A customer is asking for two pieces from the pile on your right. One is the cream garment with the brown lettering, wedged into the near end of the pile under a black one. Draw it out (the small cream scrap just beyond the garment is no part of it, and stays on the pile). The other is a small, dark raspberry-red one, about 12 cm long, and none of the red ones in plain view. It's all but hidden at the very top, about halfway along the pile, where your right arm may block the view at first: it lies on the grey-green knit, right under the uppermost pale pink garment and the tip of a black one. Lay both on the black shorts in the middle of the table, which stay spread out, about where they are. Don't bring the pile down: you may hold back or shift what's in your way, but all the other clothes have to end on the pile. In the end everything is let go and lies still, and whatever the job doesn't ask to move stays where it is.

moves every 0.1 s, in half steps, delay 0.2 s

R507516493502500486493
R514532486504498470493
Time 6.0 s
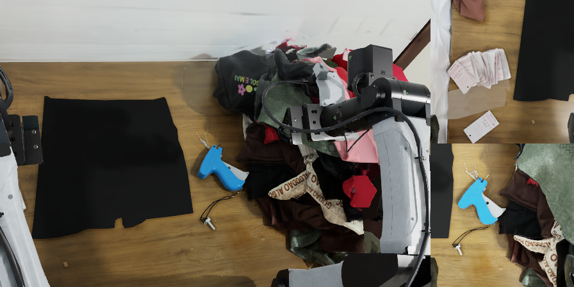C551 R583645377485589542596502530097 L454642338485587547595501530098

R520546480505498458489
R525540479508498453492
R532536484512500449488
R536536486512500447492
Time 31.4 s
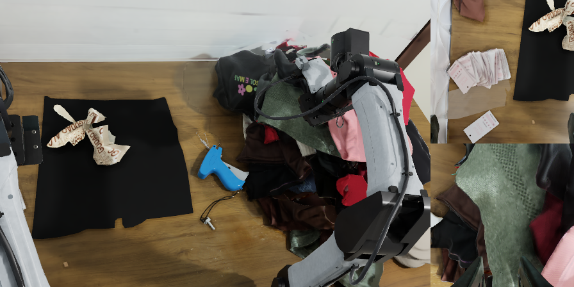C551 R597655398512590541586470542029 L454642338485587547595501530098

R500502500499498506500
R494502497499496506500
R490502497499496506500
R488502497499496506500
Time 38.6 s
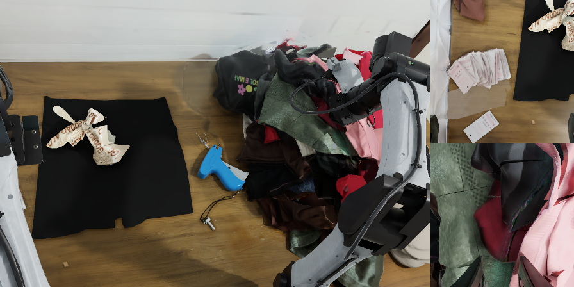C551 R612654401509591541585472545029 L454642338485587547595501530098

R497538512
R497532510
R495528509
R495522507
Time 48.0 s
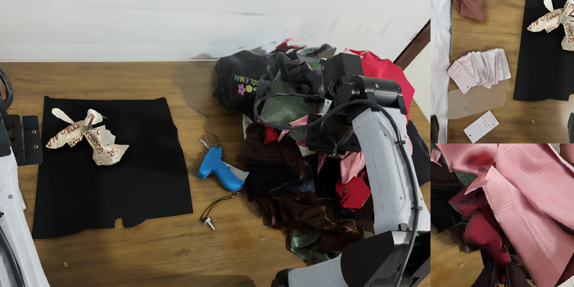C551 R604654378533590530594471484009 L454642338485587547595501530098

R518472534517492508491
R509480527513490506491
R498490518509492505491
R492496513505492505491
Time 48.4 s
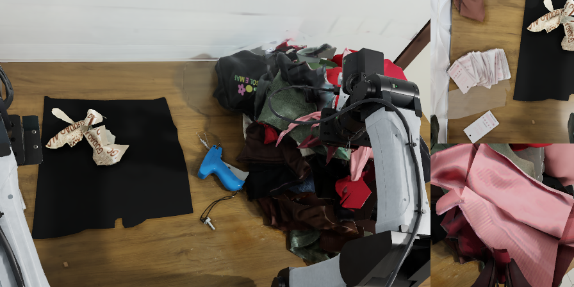C551 R609650381532588535595472483009 L454642338485587547595501530098

R491498509503494506491
R491498507503494506491
R491498507503496506491
R493498507504496504491
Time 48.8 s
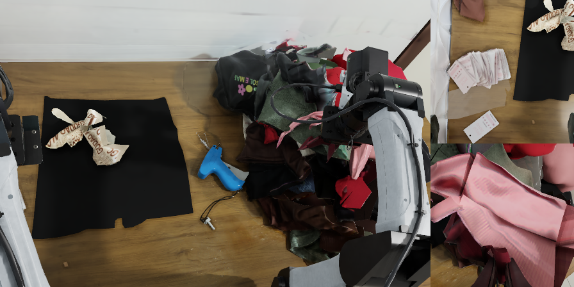C551 R608650381531588536595473484009 L454642338485587547595501530098

R495498505
R498498504
hold
hold
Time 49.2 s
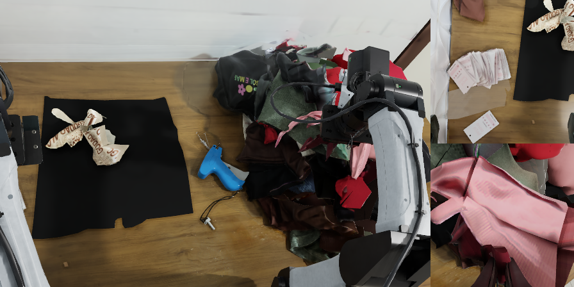C551 R607650382529588538596475486009 L454642338485587547595501530098

hold
hold
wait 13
R500502498502500516491
R498504498504500533491
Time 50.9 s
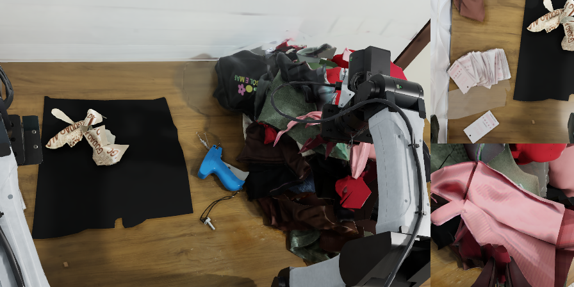C551 R607650383528588539596475486009 L454642338485587547595501530098

R492506497507500547491
R480506500508496553491
R470508502509492557491
R466508502509490559491
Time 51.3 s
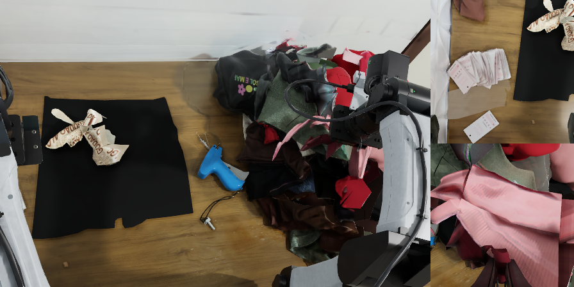C551 R610650382516590540598491480009 L454642338485587547595501530098

R458514499508488555491
R452518496506488549491
R450520494505488541491
R455518493506490537491
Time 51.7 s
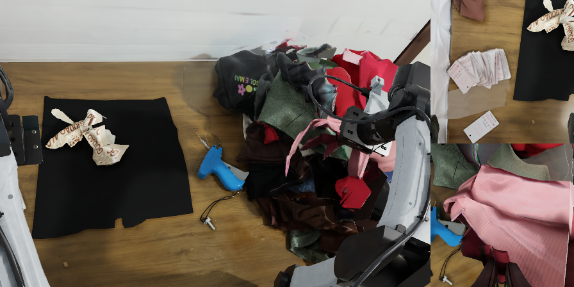C551 R609651381493589545596517480009 L454642338485587547595501530098

R460514495506490533491
R462514496504492531491
R464512496504492531491
R466512498505492529491
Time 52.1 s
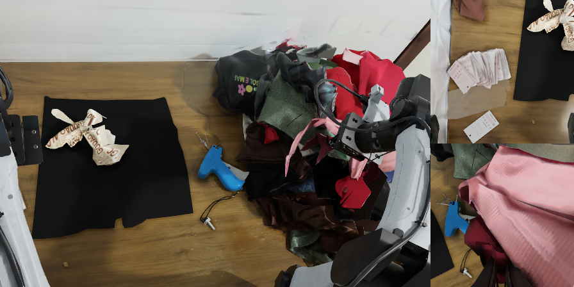C551 R606653379483587546594528481009 L454642338485587547595501530098

R472508499503494523491
R475504503502492516491
R479502504503494512491
R481502504503494512491
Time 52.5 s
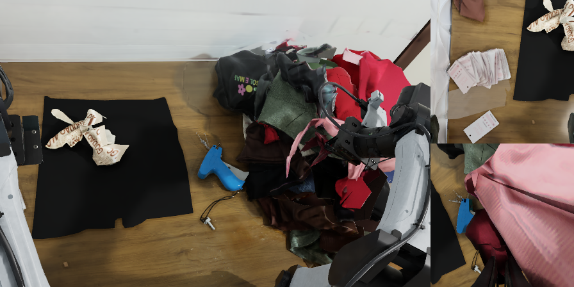C551 R604654379477585547592535482009 L454642338485587547595501530098

R482502502501494510491
R482502502501494510491
R484502502501494508491
R488502501501496506491
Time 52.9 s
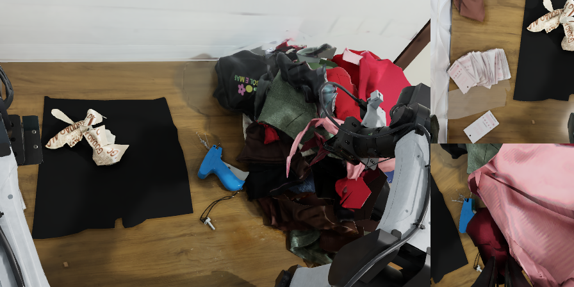C551 R603654379474584547591538483009 L454642338485587547595501530098

R492500501
R496500502
hold
hold
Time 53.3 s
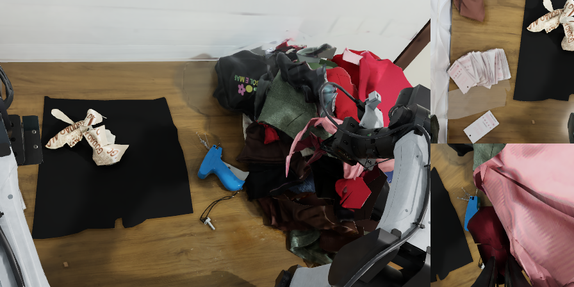C551 R602654379471583547590540484009 L454642338485587547595501530098

hold
hold
hold
hold
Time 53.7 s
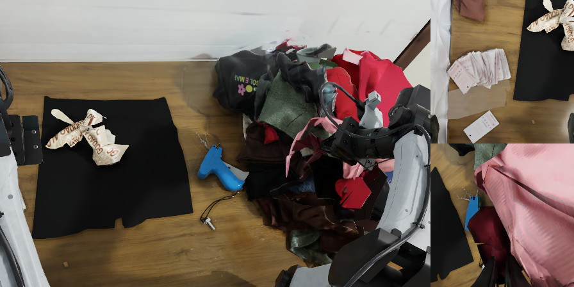C551 R602654379471583547590540484009 L454642338485587547595501530098

hold
hold
hold
hold
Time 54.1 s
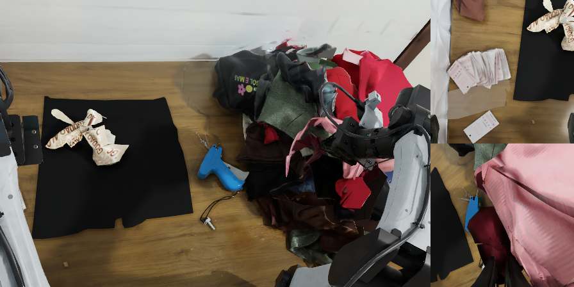C551 R602654379471583547590540484009 L454642338485587547595501530098

hold
hold
hold
hold
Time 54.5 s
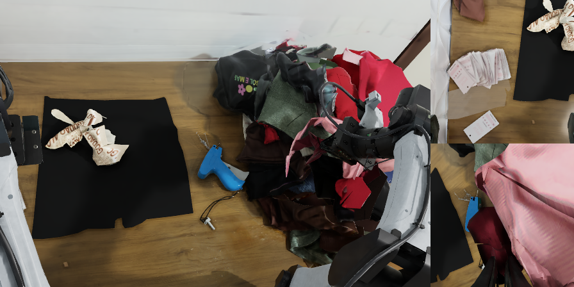C551 R602654379471583548590540484009 L454642338485587547595501530098

hold
R499508494
R495518489
R492524483
R492526483
R488526478
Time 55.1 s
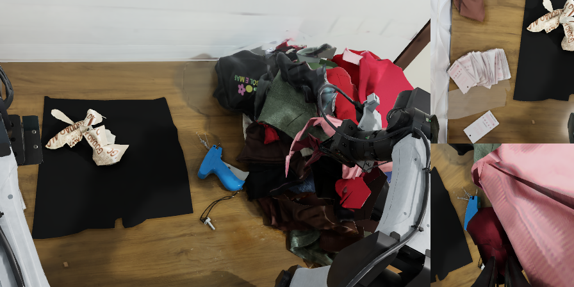C551 R601657377472583549590540485009 L454642338485587547595501530098

R485526472
R482524466494500503491
R479524459490500503491
R484520468489500505491
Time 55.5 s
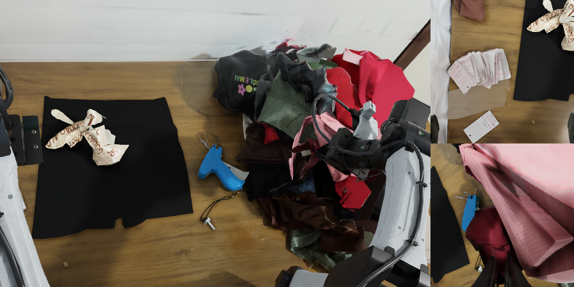C551 R600659374473581551591539486009 L454642338485587547595501530098

R483518470489500505491
R485514472492502503491
R483510472494502501491
R486502478
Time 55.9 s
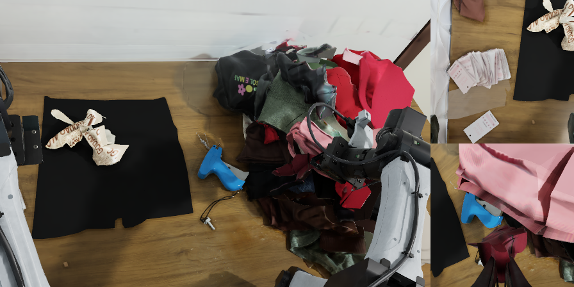C551 R598661371472583549591540485009 L454642338485587547595501530098

R488502482
R490504483
R488508480496502504491
R488508478
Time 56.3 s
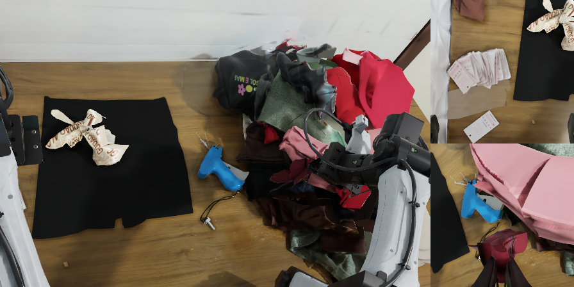C551 R596662368472583549591539486009 L454642338485587547595501530098

R490506483
R493504489
R495502493494502503491
R495504495494502503491
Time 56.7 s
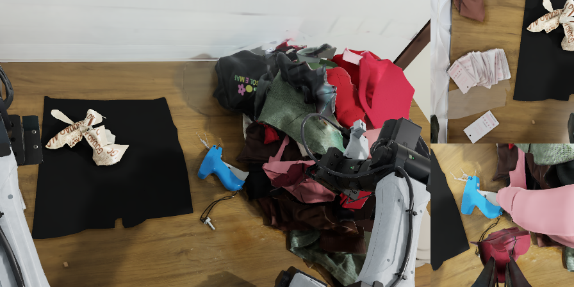C551 R595662366472582549591539486009 L454642338485587547595501530098

R495504495494502503491
R496504496494500503491
R496502496
R498502498
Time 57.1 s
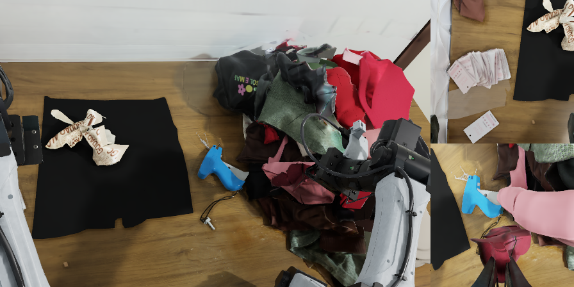C551 R595662365472583549590540485009 L454642338485587547595501530098

hold
R500496502
R500496502
R500494502
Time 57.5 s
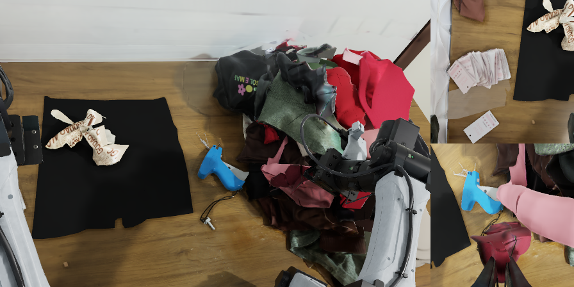C551 R595663365471584546590540484009 L454642338485587547595501530098

R502494502
R502494502
R502496502
hold
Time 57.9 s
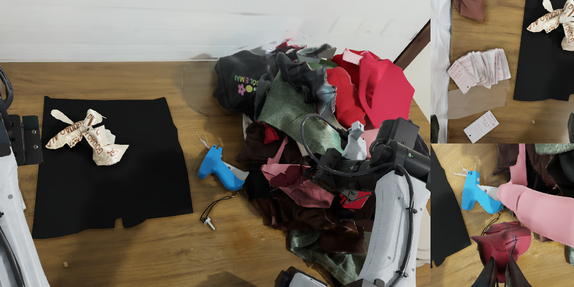C551 R595663365471584547590540484009 L454642338485587547595501530098

hold
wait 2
R472496499499502490491
R442492497498502482491
R448490498500502482491
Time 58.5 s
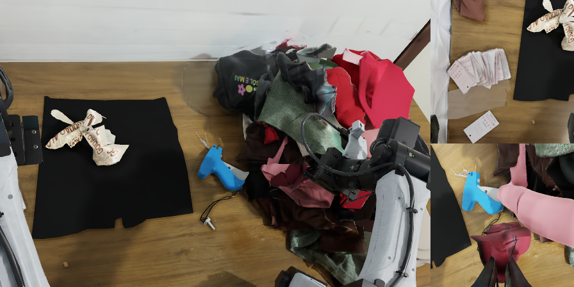C551 R591663365471585545591538486009 L454642338485587547595501530098

R455488503503512478491
R460492511501520474491
R442494515502516470491
R444504530503520474491
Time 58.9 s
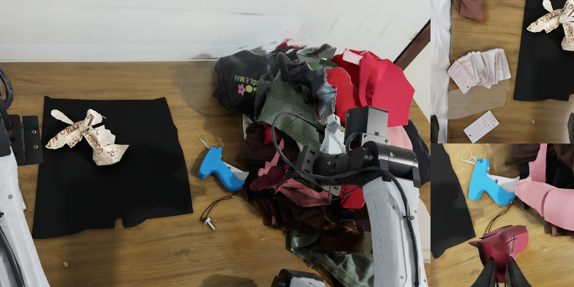C551 R578662363477588541596528493009 L454642338485587547595501530098

R454514545505526476491
R455522553507526477491
R472512547510522483491
R470512551512520485491
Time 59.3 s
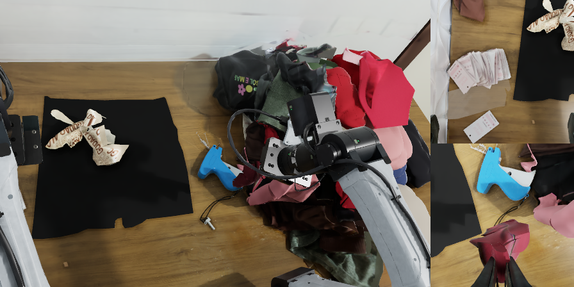C551 R567665365487592538598517491009 L454642338485587547595501530098

R467514555514518486491
R449522558512512485491
R462520550510510487491
R462520550510510487491
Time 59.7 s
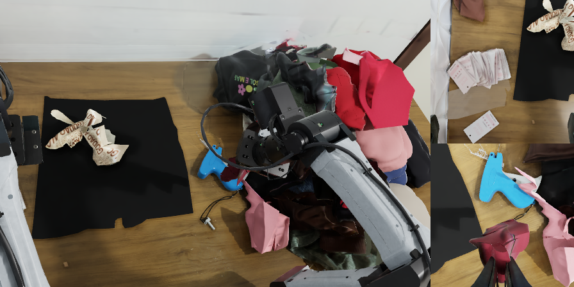C551 R558670372496592538599509488009 L454642338485587547595501530098

R457516553512510487491
R445524558512508483491
R460522548510508485491
R462524546510508485491
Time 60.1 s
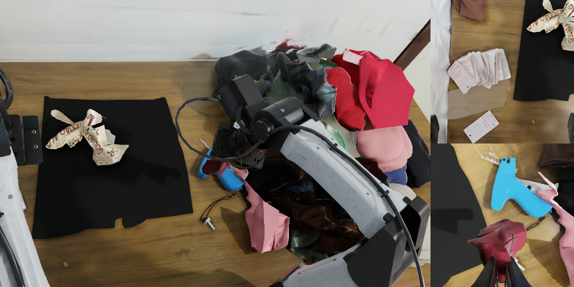C551 R549675378501593538599504487009 L454642338485587547595501530098

R462520548510508485491
R449526554510506483491
R463524544508506483491
R464532534508506483491
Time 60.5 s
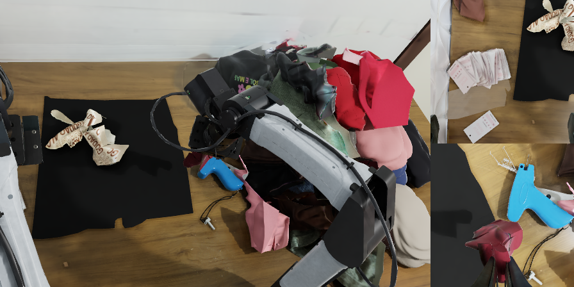C551 R539680384506592538599499487009 L454642338485587547595501530098

R459532527508506483491
R453534527508506483491
R450546514508506485491
R456552501508506487491
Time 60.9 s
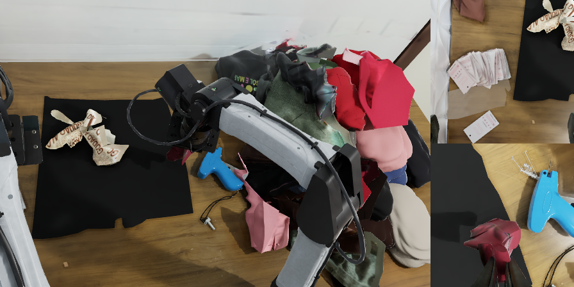C551 R529686388509592538599495487009 L454642338485587547595501530098

R468542496507506489491
R464546494507506491491
R461548493507508493491
R461552489505510491491
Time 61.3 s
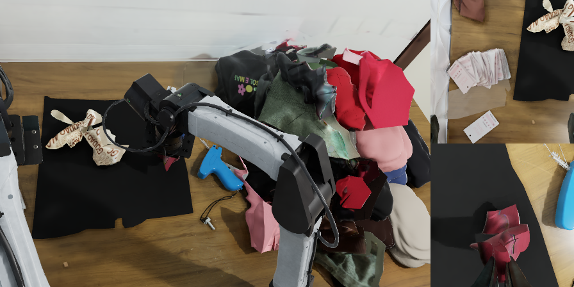C551 R521693385511592537599493487009 L454642338485587547595501530098

R464552484501512490491
R470550482499514488491
R476548481497514488491
R494534485499512488491
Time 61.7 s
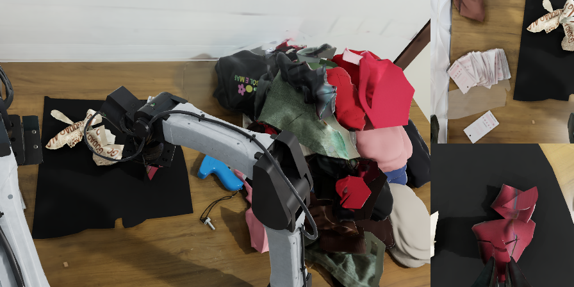C551 R512701383513593536598492484009 L454642338485587547595501530098

R496538481497510488491
R494544481497510488491
R490548483495510487491
R498542486495508487491
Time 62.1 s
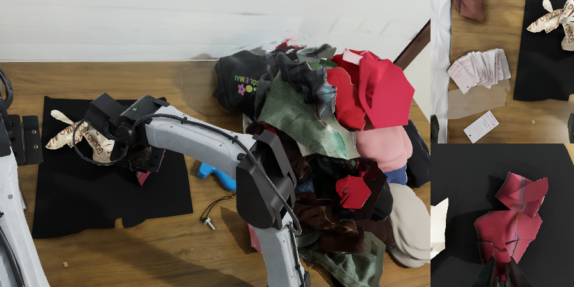C551 R509704380516593534598490480009 L454642338485587547595501530098

R502536486495506489491
R500538482495506491491
R496542479493504491491
R493544477493504491491
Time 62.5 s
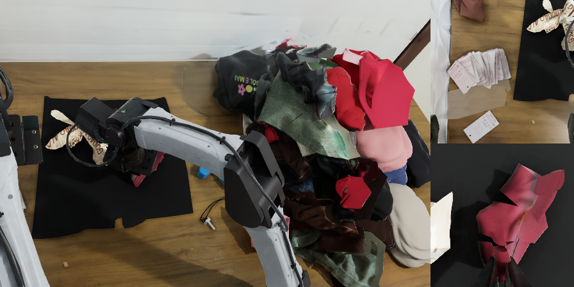C551 R508705380519592533597489477009 L454642338485587547595501530098

R491548473491502491491
R491550471491504493491
R490552469489502493491
R489550471489502495491
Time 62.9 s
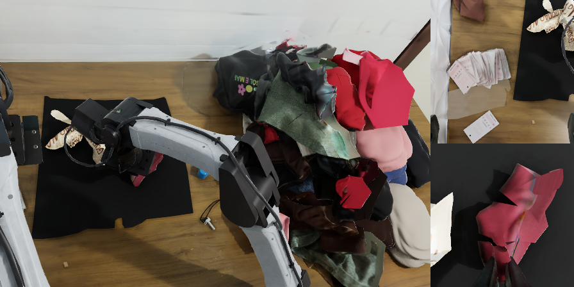C551 R508705380521592534596486476009 L454642338485587547595501530098

R492550469488502497491
R492550469488502497521
R492550469488502497521
R493548471488500497516
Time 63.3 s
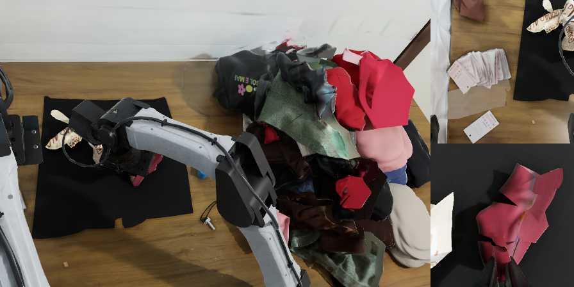C551 R506707379520592533596488475020 L454642338485587547595501530098

R511536479491500491500
R519522492495502489500
R520510498499502492500
R518508500501500492500
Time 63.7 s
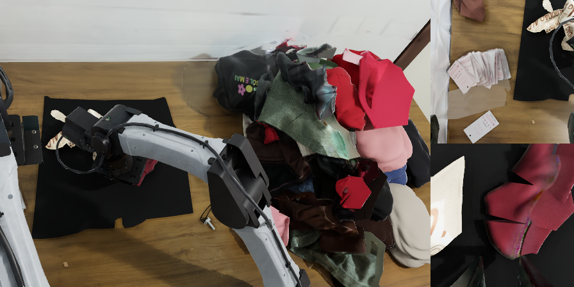C551 R504711376519594529596487476029 L454642338485587547595501530098

R516504500501500492500
R512500503
R512498503
R512498503
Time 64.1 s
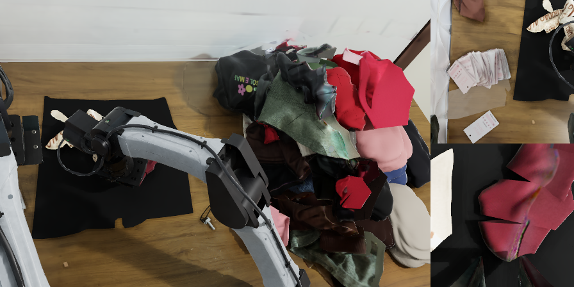C551 R504712376521594528596486476029 L454642338485587547595501530098

R510498503
R506498503
R502498504
hold
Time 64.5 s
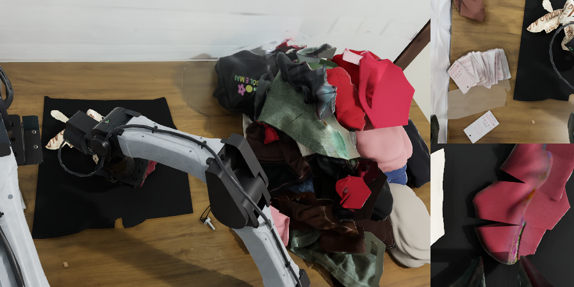C551 R506712376523593529596484476029 L454642338485587547595501530098

hold
hold
hold
hold
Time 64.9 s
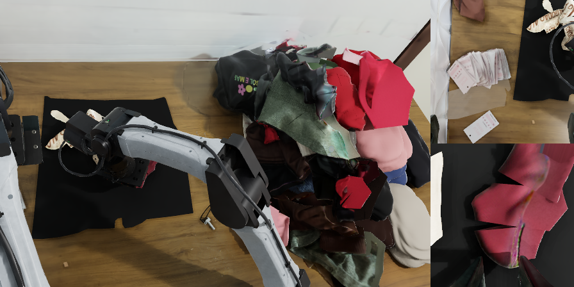C551 R506712376523593529596484476029 L454642338485587547595501530098

R493474493
R488446486
R494412481500498502500
R501390474502494504500
R543390473501484506511
R577382477503476510511
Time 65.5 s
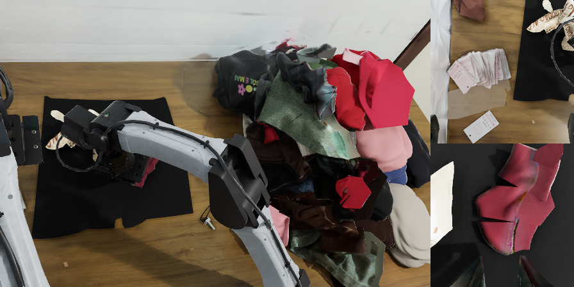C551 R506706375525593529595482476029 L454642338485587547595501530098

R600374488504468517515
R595376501507466523510
R579404509507466523514
R566430506506466519509
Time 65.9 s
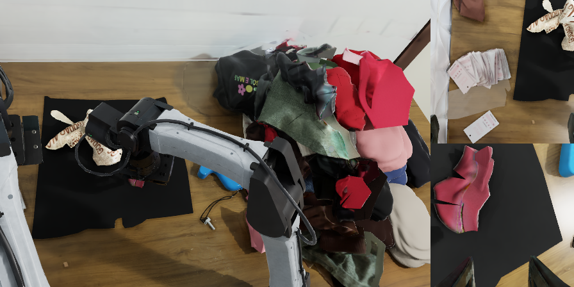C551 R525688371520593531598483488050 L454642338485587547595501530098

R554446500504466517505
R553454494500466516508
R556456490500466518508
R557456491500468520500
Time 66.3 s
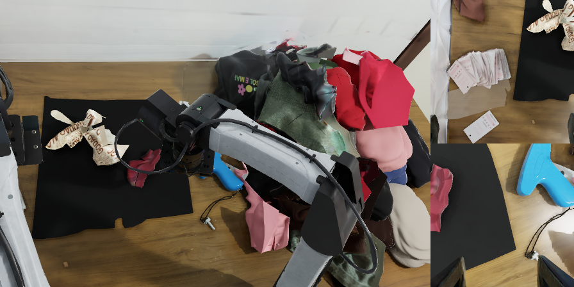C551 R537683371515593534599484499060 L454642338485587547595501530098

R560462487500468520507
R558468487500466520507
R556474484500466520500
R554474484502464520507
